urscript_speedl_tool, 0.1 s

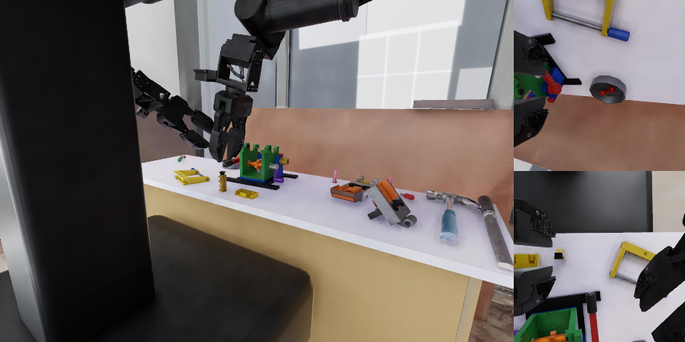R -83 133 678, -20 97 16, 60 -1 80, 26. L -148 104 825, 66 60 45, 33 -77 54, 29. Camera 231, 0 25 97, 100 0 0

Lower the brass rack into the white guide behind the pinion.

speedl(in_tool([-0.012, 0.002, 0.030, 0.00, 0.00, 0.00]), a=5) # right
rq_move(171) # right
speedl(in_tool([0.000, 0.000, 0.000, 0.00, 0.00, 0.00]), a=5) # left
rq_move(162) # left
